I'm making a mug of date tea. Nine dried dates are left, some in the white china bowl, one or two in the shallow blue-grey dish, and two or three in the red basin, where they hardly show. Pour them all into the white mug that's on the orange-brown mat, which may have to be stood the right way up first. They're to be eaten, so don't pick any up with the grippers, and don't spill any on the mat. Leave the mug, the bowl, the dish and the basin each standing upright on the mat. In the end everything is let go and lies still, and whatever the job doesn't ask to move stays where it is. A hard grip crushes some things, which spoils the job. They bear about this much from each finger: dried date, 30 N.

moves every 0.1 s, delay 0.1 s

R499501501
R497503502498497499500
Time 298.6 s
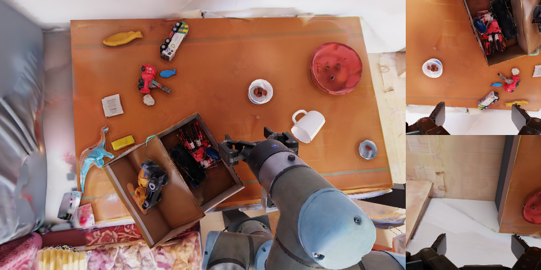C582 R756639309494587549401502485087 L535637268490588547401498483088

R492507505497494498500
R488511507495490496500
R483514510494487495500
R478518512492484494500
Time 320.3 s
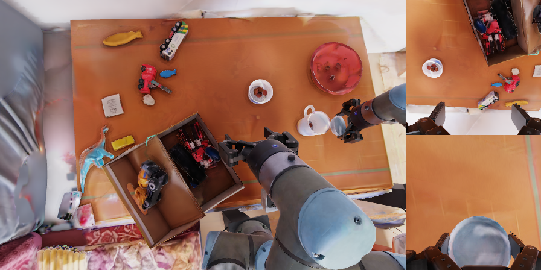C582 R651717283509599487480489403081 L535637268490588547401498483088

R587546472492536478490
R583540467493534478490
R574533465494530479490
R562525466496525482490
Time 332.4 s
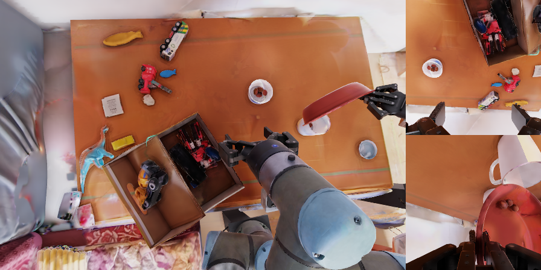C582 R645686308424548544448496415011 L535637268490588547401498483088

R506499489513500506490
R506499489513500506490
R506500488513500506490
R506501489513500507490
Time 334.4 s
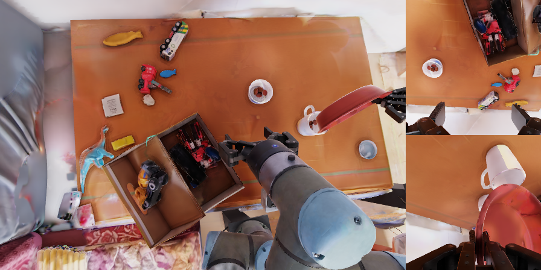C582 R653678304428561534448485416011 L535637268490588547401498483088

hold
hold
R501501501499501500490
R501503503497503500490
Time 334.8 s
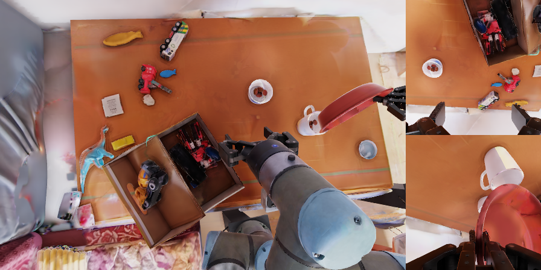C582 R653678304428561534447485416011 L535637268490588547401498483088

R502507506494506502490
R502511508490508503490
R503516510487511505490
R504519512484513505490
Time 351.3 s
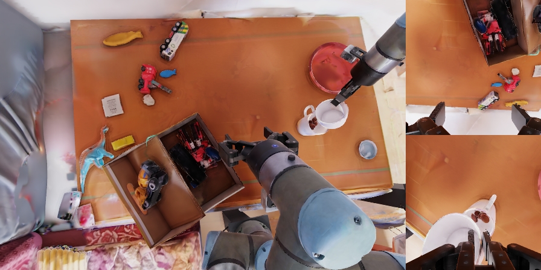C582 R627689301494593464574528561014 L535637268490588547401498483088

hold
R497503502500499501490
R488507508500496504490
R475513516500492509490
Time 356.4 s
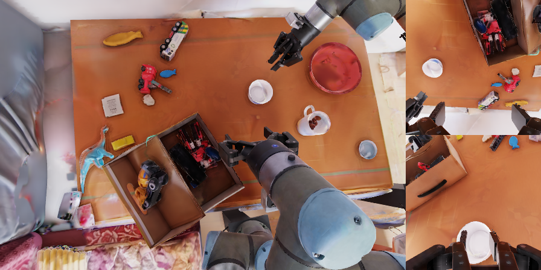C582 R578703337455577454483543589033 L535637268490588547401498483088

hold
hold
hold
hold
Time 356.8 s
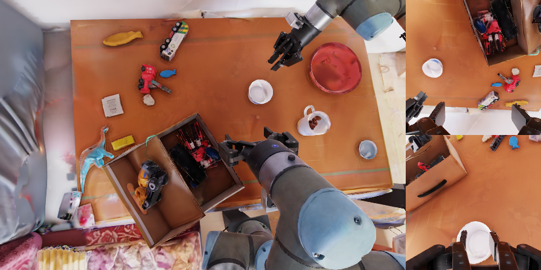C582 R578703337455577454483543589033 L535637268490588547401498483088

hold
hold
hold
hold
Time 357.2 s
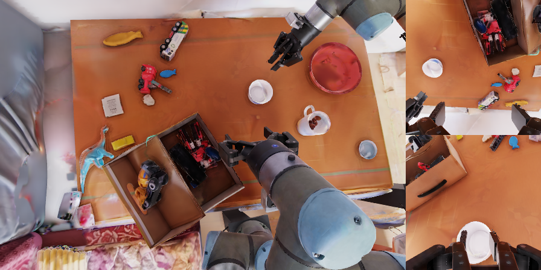C582 R578703337455577454483543589033 L535637268490588547401498483088

done
